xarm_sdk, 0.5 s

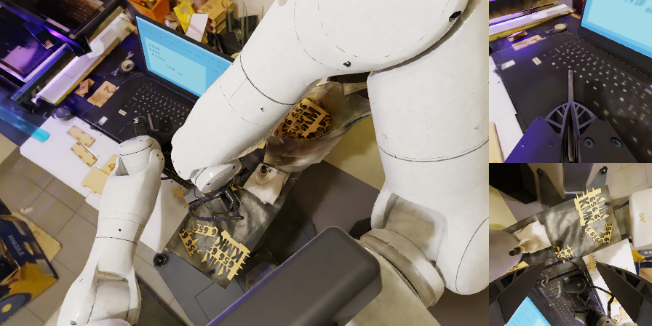R 278 -31 184, 0 0 -100, 2 100 0, 89. L 587 30 31, 61 -20 -77, -32 -95 0, 7. Camera 113 7 848, 26 -19 -95, -59 -81 0
right.set_servo_cartesian([277.8, -30.6, 183.7, 179.8, 0.0, 178.7])
right.set_gripper_position(840)
left.set_servo_cartesian([587.2, 29.8, 31.2, -179.7, -39.9, -18.6])
left.set_gripper_position(68)

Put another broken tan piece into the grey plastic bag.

right.set_servo_cartesian([285.3, -28.5, 155.8, 180.1, -0.2, 182.4])
right.set_gripper_position(850)
left.set_servo_cartesian([586.5, 27.4, 31.2, -179.9, -40.0, -18.7])
left.set_gripper_position(0)
